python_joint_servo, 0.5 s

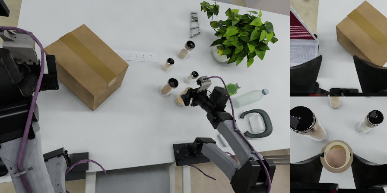R joints -5 57 23 -4 -15 -12, 283 -299 90, 79 18 -59, 24 -97 2, 65. L joints 16 57 74 -51 13 9, 270 354 315, 84 1 -55, 1 -100 0, 87. Camera 2 196 852, 32 -30 -90, -10 -95 28
right.servo_j([-0.093, 0.989, 0.405, -0.074, -0.259, -0.213])
right.gripper.move(0.065)
left.servo_j([0.286, 0.994, 1.295, -0.898, 0.228, 0.149])
left.gripper.move(0.087)

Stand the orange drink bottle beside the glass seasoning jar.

right.servo_j([-0.106, 0.980, 0.382, -0.064, -0.283, -0.212])
right.gripper.move(0.054)
